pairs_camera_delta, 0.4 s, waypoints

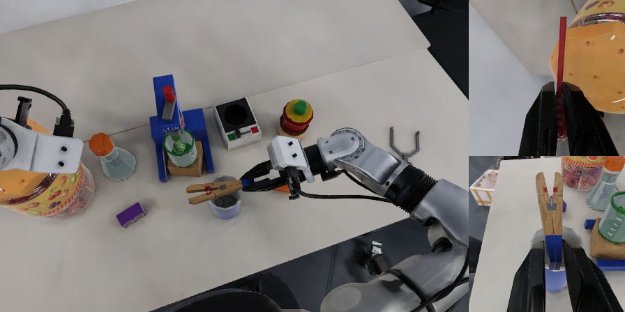R 23 47 546, -91 34 24, -22 -89 40, 12. L -310 -34 463, -28 -18 94, -28 96 10, 5. Camera 680, 0 -40 -92

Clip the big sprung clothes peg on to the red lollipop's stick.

R: position x=+0 y=-16 z=-4 rotation rx=+0.8 ry=-0.3 rz=+0.7 grip=-12 | L: position x=+68 y=+30 z=+39 rotation rx=+0.7 ry=+41.8 rz=-12.3 grip=-5
